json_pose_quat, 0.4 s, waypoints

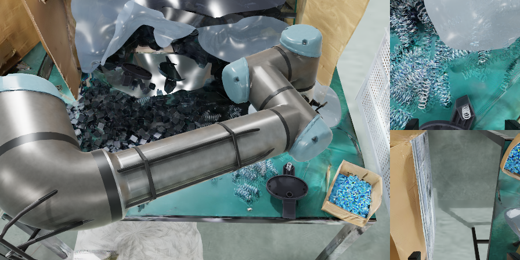R 372 -542 411, 47 -1 -88, 2 100 0, 88. L 450 -173 93, -19 -6 -98, 23 -97 1, 88. Camera -1 -4 842, 56 7 -82, 4 -100 -5
{"right": {"position": [0.372, -0.542, 0.411], "rotation": [0.243, 0.009, 0.970, -0.004], "gripper": 0.088}, "left": {"position": [0.450, -0.173, 0.093], "rotation": [0.016, 0.988, 0.117, -0.100], "gripper": 0.088}}

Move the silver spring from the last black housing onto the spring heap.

{"left": {"position": [0.438, -0.185, 0.091], "rotation": [0.007, 0.992, 0.077, -0.104]}}
